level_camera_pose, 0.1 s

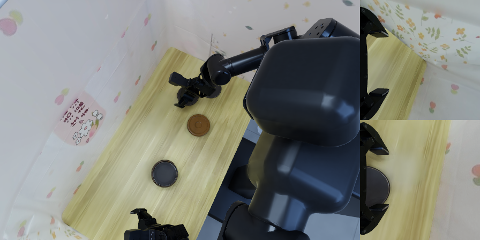R -11 1062 439, -51 85 14, 26 0 96, 103. L -186 923 -146, -77 64 -1, -1 0 100, 107. Camera 1087, 0 96 28, 100 0 0
R497766360449585514526500596103 L453731214423564499499500600107

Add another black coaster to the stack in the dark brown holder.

R498766363450585514527500596104
